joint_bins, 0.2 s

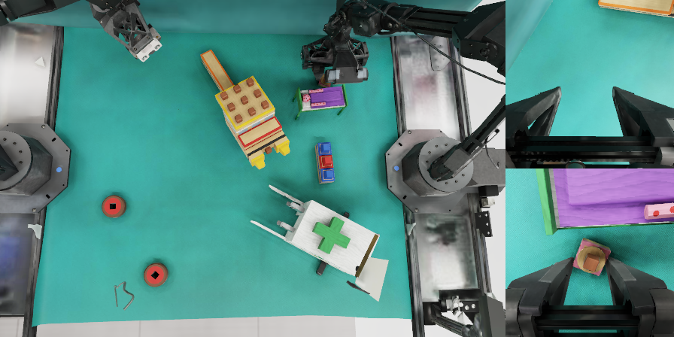R joints -51 18 25 8 57 -150, 246 -242 16, -20 -3 -98, -8 100 -1, 34. L joints 38 -4 17 1 65 -1, 233 176 197, 15 -17 -97, -78 -62 -1, 56. Camera -145 -12 826, 18 -5 -98, 0 -100 5

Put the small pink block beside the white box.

128 125 127 127 129 128 0 128 128 128 128 128 128 219
